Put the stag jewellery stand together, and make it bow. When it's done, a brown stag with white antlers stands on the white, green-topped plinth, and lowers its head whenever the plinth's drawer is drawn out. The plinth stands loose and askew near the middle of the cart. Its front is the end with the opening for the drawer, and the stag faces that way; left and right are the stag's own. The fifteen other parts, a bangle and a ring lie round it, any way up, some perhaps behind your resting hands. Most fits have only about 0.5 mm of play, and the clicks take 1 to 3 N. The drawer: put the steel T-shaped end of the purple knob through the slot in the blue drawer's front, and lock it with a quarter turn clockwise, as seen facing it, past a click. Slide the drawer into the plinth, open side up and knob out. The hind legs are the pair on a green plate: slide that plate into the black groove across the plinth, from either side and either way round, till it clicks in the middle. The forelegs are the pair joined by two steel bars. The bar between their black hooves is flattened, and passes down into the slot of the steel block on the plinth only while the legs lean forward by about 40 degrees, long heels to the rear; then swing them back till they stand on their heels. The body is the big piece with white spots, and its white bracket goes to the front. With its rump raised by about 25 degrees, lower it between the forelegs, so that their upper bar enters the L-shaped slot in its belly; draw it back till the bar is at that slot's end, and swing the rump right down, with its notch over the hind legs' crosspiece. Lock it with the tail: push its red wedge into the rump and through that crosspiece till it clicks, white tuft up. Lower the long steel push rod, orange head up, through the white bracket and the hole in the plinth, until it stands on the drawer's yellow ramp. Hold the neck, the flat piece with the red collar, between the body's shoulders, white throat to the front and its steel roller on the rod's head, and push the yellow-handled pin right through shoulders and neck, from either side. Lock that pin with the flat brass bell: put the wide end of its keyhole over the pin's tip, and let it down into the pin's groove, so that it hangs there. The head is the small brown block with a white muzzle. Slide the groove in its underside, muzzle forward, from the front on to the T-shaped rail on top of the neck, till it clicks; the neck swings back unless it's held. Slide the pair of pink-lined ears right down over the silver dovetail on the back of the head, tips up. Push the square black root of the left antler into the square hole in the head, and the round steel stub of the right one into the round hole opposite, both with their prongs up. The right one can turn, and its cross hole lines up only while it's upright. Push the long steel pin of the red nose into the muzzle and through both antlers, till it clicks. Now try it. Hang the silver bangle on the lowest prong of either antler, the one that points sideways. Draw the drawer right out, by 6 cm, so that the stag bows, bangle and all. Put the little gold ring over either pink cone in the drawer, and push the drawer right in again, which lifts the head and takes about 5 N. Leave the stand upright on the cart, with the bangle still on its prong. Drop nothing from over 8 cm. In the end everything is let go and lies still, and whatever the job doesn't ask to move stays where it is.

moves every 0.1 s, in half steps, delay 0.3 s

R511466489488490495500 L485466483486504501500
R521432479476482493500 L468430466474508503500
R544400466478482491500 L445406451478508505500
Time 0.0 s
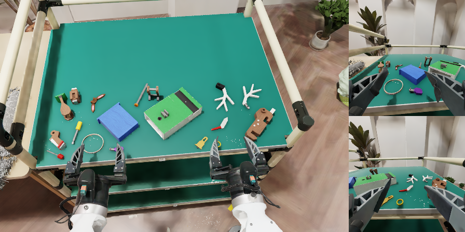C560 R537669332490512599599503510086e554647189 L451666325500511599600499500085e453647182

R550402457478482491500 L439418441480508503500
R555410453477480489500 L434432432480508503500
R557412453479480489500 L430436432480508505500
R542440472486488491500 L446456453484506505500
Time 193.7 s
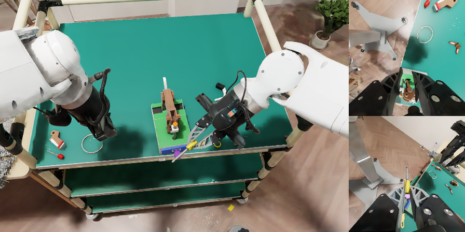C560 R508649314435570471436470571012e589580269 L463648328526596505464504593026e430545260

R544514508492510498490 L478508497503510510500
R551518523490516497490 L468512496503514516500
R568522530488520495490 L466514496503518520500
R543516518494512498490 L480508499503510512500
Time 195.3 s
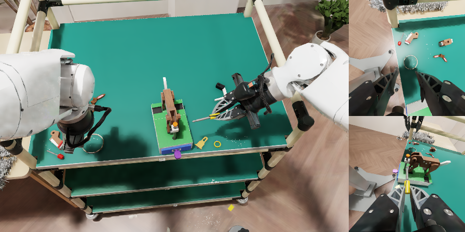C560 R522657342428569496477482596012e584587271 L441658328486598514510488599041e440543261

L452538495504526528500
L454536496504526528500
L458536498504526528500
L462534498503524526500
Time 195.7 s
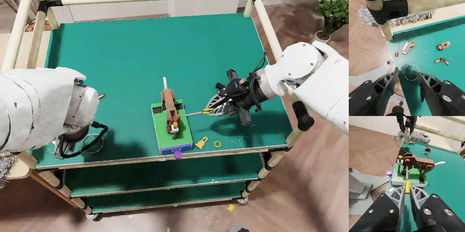C560 R520657344428569499481481596012e582587272 L434663329474594521527487595041e443545263

L476524497501516516500
L480520499501514514500
L478518503503514518500
L480520499501514516500
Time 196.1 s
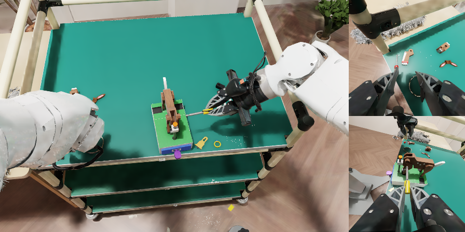C560 R520657344428569499481481596012e582587272 L426670329462587530545490589041e448548265

L486516497501510510500
L486512499501510510500
L488512501501512512500
L488512501501510512500
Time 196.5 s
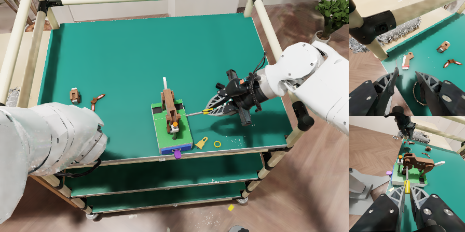C560 R520657344428569499481481596012e582587272 L423673330456583536555493583041e451552267

L490514499501510512500
L490512501501510512500
L492508500500506506500
L494502498
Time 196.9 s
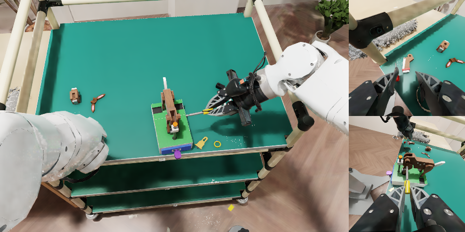C560 R520657344428569499481481596012e582587272 L421675331453578541561496579041e453554268

L496498500
L496498500
L496498500
L496498500
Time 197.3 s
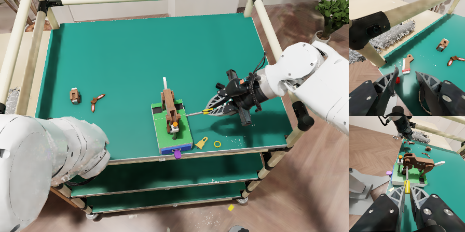C560 R520657344428569499481481596012e582587272 L421676331451576542564498577041e454556268

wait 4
L485510511500500500494
L475518519502500500494
L477520517
L483518513
L485516513
L485514511
L490512507
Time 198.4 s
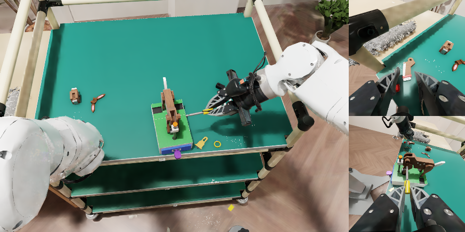C560 R520657344428569499481481596012e582587272 L417679334451576543564498577035e452560269

L494508504
L494508504
L494512506
L492514506
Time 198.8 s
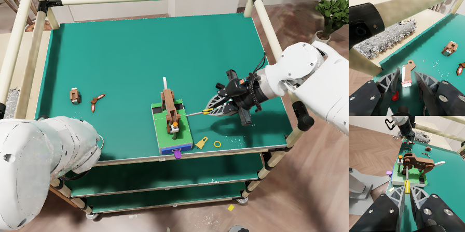C560 R520657344428569499481481596012e582587272 L414681336451576543564498577035e451563270

L494512504
L496506504500498500464
L498504502500498500464
L500502500500500498479
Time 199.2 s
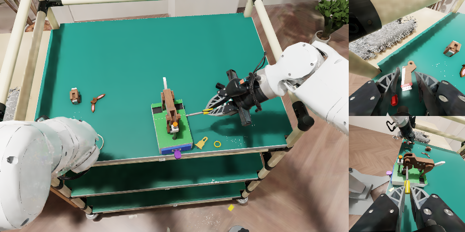C560 R520657344428569499481481596012e582587272 L413683337451576543564498577035e451565270

L500502498500500498480
L500502498498500500480
hold
hold
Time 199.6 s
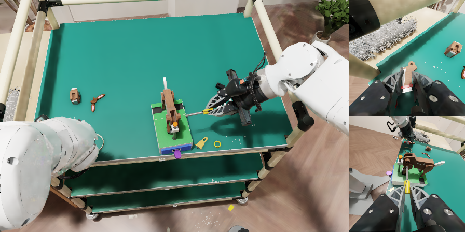C560 R520657344428569499481481596012e582587272 L413683338452576543564497577021e450566270

hold
hold
hold
L504480500500498494490
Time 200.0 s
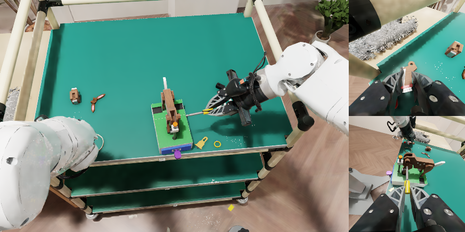C560 R520657344428569499481481596012e582587272 L412683338451576543564498577021e450565270

L504460500499496488490
L514446503497490476490
L526444503496486468490
L544442502496484464490
L556440503498484464490
L572438502498486464490
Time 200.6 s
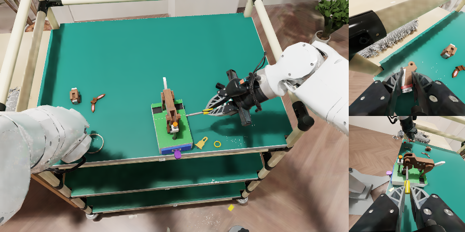C560 R520657344428569499481481596012e582587272 L415677337460583538560493580021e447558268

L580438500496486464490
L576446502496488470490
L568454504497490474490
L566458502499490476490
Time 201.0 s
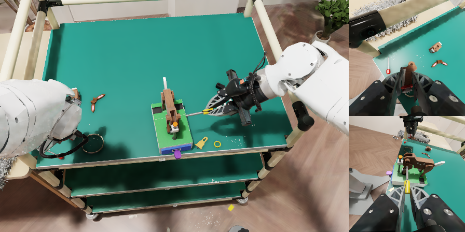C560 R520657344428569499481481596012e582587272 L428666336479593531548482586021e441547264

L540470504501494486490
L544474500499494486490
L558470497497492480490
L568460502499492476490
